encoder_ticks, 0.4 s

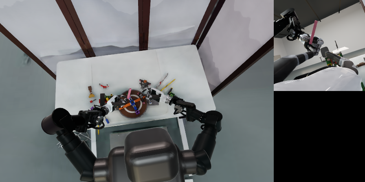R joints 52 -28 2 69 7 20 17, 425 -43 191, -7 90 43, 91 24 -34, 21, tips -30 132 183, -35 170 191, -34 130 137, -57 133 135, -75 133 133. L joints -112 35 53 -117 -51 9 -27, 382 64 236, 21 -98 7, 84 14 -53, 9, tips 45 134 179, 52 160 187, 48 129 136, 70 130 131, 89 132 128. Camera 40 19 1244, 36 -2 -93, -8 -100 -2
2640,1731,2074,2838,2123,2272,2246,21,-30,132,183,-35,170,191,-34,130,137,-57,133,135,-75,133,133,768,2441,2654,717,1468,2151,1740,9,45,134,179,52,160,187,48,129,136,70,130,131,89,132,128

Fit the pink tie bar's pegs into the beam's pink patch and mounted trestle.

2615,1743,2081,2851,2149,2261,2261,26,-29,133,182,-35,169,191,-34,130,137,-57,133,135,-75,133,133,818,2387,2594,757,1441,2187,1734,0,45,133,179,52,161,187,48,129,136,69,130,131,89,132,128
